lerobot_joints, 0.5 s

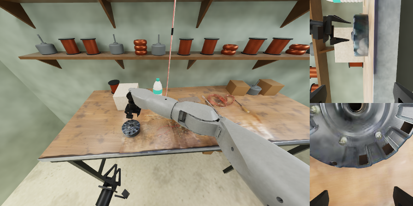R joints -76 6 88 46 18 33 74, 670 237 78, 2 13 -99, 8 99 13, 68. L joints -51 54 -12 -125 -51 27 -34, 315 274 26, 98 -17 -1, -1 1 -100, 71. Torso joints -100. Base. Camera 155 62 638, 77 0 -64, 0 -100 0
{"right_j1.pos": -75.9, "right_j2.pos": 5.6, "right_j3.pos": 87.5, "right_j4.pos": 46.1, "right_j5.pos": 18.2, "right_j6.pos": 32.5, "right_j7.pos": 73.9, "right_grip.pos": 76, "left_j1.pos": -51.3, "left_j2.pos": 54.4, "left_j3.pos": -12.2, "left_j4.pos": -124.8, "left_j5.pos": -50.9, "left_j6.pos": 26.8, "left_j7.pos": -34.1, "left_grip.pos": 78, "t1.pos": -100.0, "forward.pos": 0.0, "left.pos": 0.0, "turn_left.pos": 0.0}

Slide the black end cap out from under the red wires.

{"right_j1.pos": -73.0, "right_j2.pos": 5.7, "right_j3.pos": 89.8, "right_j4.pos": 46.6, "right_j5.pos": 20.8, "right_j6.pos": 29.9, "right_j7.pos": 71.8, "right_grip.pos": 77, "left_j1.pos": -51.3, "left_j2.pos": 54.4, "left_j3.pos": -12.2, "left_j4.pos": -124.8, "left_j5.pos": -50.9, "left_j6.pos": 26.8, "left_j7.pos": -34.1, "left_grip.pos": 78, "t1.pos": -100.0, "forward.pos": -0.1, "left.pos": -0.1, "turn_left.pos": 0.0}
